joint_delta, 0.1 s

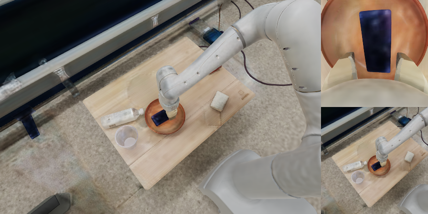R joints 12 50 52 89 -43 63 -184, 520 128 65, -1 0 -100, 98 -20 -1, 81. Camera 241 413 900, 35 -29 -89, -64 -77 0

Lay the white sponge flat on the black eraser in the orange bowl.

R459472511538506488546508
